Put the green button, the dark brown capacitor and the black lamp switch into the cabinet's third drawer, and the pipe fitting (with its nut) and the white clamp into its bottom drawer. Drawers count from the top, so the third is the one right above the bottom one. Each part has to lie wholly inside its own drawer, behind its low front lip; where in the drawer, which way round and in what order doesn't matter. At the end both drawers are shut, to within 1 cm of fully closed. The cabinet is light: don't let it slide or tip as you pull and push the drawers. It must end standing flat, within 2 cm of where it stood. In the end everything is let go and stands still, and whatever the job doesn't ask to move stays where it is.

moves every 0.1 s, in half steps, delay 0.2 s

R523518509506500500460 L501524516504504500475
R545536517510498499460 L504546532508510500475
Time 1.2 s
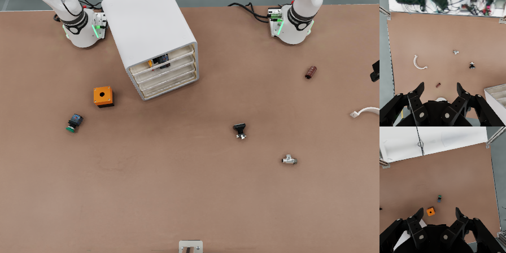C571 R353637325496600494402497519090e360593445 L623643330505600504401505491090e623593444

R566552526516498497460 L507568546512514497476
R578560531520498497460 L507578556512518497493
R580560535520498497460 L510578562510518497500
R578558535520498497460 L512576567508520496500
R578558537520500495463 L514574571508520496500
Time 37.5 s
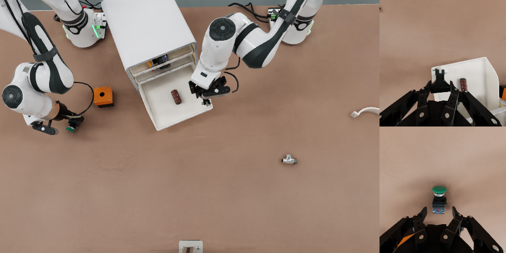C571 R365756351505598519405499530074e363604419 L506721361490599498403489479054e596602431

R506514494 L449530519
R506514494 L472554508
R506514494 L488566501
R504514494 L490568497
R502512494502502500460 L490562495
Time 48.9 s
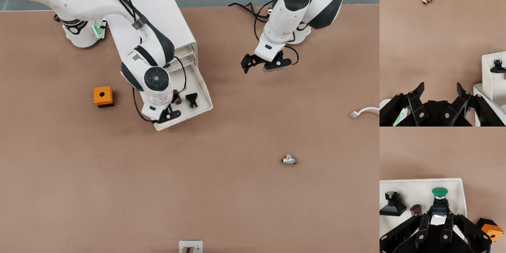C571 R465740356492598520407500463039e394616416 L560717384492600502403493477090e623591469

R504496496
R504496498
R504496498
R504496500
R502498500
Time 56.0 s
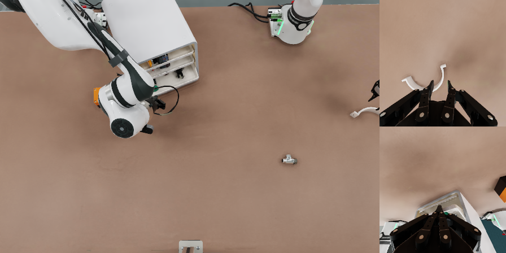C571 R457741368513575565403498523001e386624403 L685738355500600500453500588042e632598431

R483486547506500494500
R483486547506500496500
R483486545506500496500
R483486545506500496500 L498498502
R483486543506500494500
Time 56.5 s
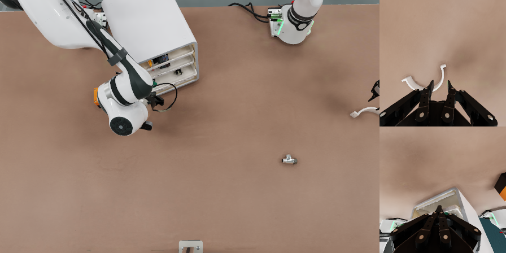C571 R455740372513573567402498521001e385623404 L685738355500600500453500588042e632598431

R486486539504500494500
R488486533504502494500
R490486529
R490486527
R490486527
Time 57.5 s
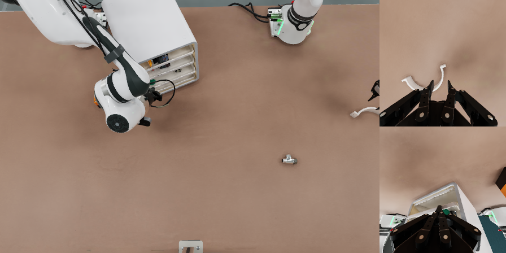C571 R454738377515570570402500521001e384620406 L685738355500600500453500588042e633598432

R498514500
R500514496
R502512496
R502510496
R502510498
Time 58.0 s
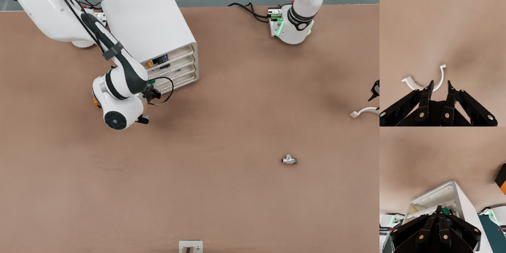C571 R453737379516570570402500521001e383618408 L685738355500600500453500588042e633598432

R502510498
R502508500
R502508500
R502508500
R502508500
R502506500
R502506500
R502506500
R502506500
R502506500
R502506500
R502506500
R509506483 L500518502
R516506467 L500536502
R523510453504492502500 L498566504
R529510440506486502500 L502590502
R521506451514472501500 L506602500
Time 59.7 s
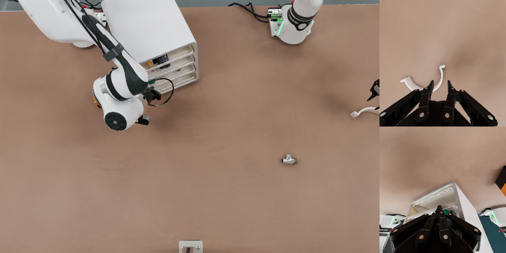C571 R453739378516570569402501522001e384620406 L684739356499600500454500589042e633598431

R514504463518460501500 L508604500502500494500
R507506478522452501500 L510592495502500494500
R505508484524450501500 L510576493
R503510490520454503500 L509550489
R502512492516458501500 L511530487
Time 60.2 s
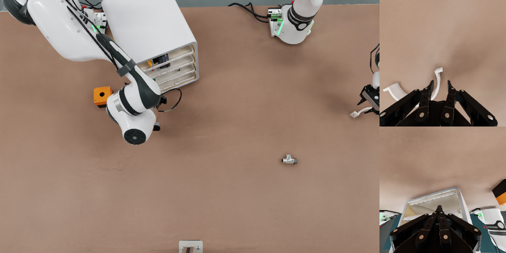C571 R456742376501563578400500502001e391634399 L683754358499600500454499589042e633603422

R494510498510466501500 L511516485
R488506505504474502500 L511510485
R483500509500482500500 L509510487
R479496511498488500500 L507512488
R477494515498492500500 L507512490500500498460
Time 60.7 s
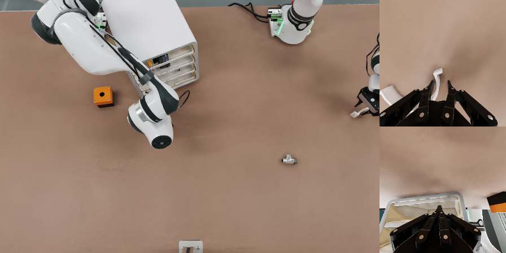C571 R455749380482555582402500479001e399650396 L684758358500600500454499589042e634605418

R475498519 L506512494500500498460
R475500519 L504508496500500500460
R475500519494498500500 L502504498500500500476
R479502511494498500500 L502500500500500500492
R480508507494498500500 L500500502500500500492
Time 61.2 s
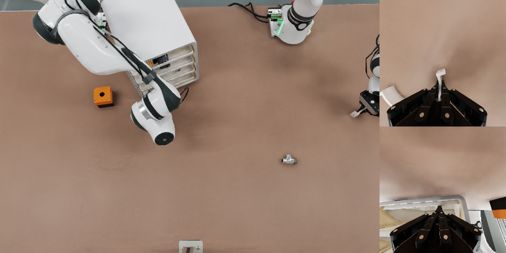C571 R454753385479553582403501475001e399650397 L685759356500600500454500589009e634607416

R484502497494500500500 L500500502500500500492
R487494489492500500500
R489492485492500498500 L500474502
R489492485492500498500 L500446502
R493492476488504499500 L498416502
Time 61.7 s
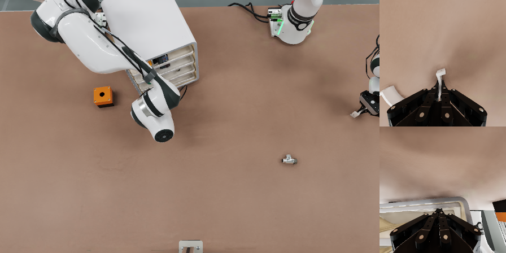C571 R452755389478553582403500474001e399648397 L685759356500600500454500589009e634607416

R498494468484508499500 L494390506
R500494462482512499500 L484378509
R505494456480518499500 L469376512
R509494453478522499500 L455380517502494504492
R513496451476526499500 L443386519502490504492
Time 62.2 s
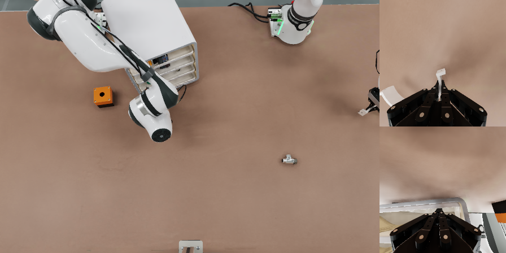C571 R453755386482557580403501477001e398645397 L688747354502600499455502589009e633602424

R510494463482522501500 L449418523502492502492
R512494465482522501500 L431440526502484502492
R516494463480524501500 L414460531502478502492
R519496457478528499500 L398468530504472502492
R525496446474526500500 L385470529502472502492
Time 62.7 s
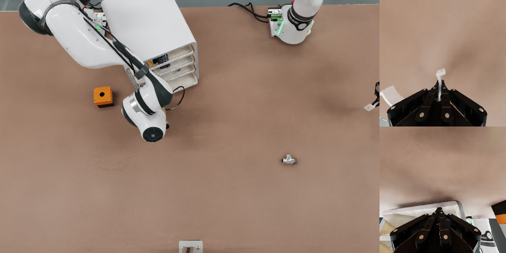C571 R454756379490566574401500486001e395640398 L681732353501600499450502587009e632596437

R527496440472522502500 L383470527502472502492
R528496436470520502500 L385470527502472502492
R530496434470518504500 L387470529502470502492
R530496432468516504500 L390470531502470500492
R530498432468514506500 L394470530502470500492
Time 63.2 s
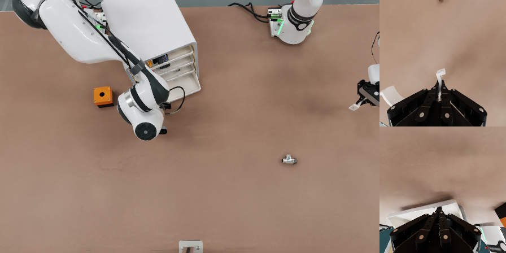C571 R458756370499577564400501497001e393636399 L663730353500600499436501576009e630593444

R530498432466514506500 L394470530502472500492
R530498432466514506500 L396470530502472500492
R530498432466514506500 L398470530502472498492
R528498432468514506500 L400472530502470498492
R528496434468514506500 L400472530502470498492
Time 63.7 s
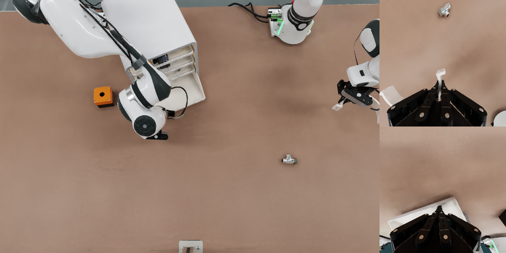C571 R464756358503587549400501504000e395633402 L644727354499600500423500563009e628592450

R528496432468514506500 L402472532502470498492
R519496451476510505500 L404472532502472498492
R512496469484508505500 L404472532502470498492
R505496484492506504500 L404472530500470498492
R503496490494506504500 L404472530500470498492
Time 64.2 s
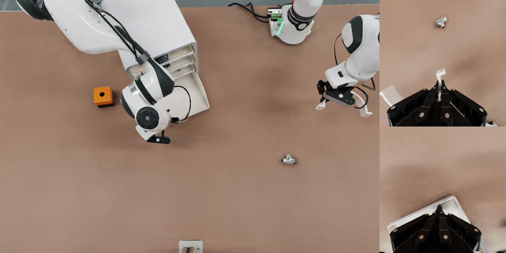C571 R468757348505594534400502509000e397632404 L625725354499600500413500549009e626591453

R501496490496506504500 L404472530502470498492
R502496492496506504500 L404472532502470500492
R502496492496504504500 L403470528502468500492
R502496494 L403470524502468500492
R500496494 L403468522502468500492
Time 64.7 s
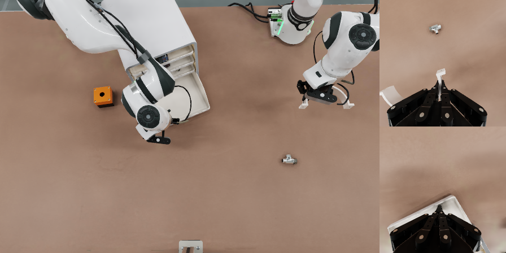C571 R469757347504595532401501511000e398632404 L606723356500600499406500533009e623591454

R500496496 L403468520502468500492
R500496496 L405470518502468500492
R500496496 L411474517504470498492
R500496496 L435480516504476498492
R500496496 L445486511504478498492
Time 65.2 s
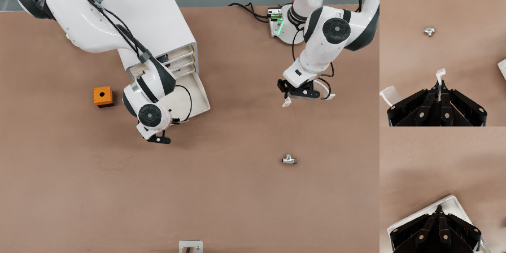C571 R469757347504595531401500512000e398632404 L588720357499600498401500516009e621591455

R502496498 L452490509504480498492
R502496498 L456492509506482498492
R502496500 L459492510506484498492
R502496500 L465492510506486498492
R502496500 L469492510504486498492
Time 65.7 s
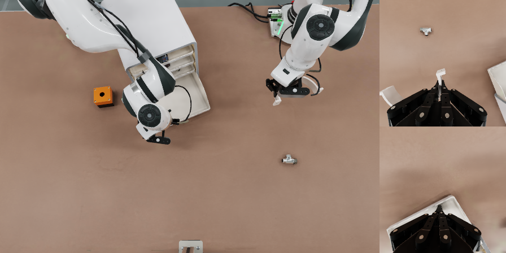C571 R468757346503595531401500512000e398632404 L578718358500600498400500506009e619591454

L475490510504488498492
L477490511504488498492
L477490511504488498492
R500500504 L477490511504488498492
R500500504 L483492511504490498492
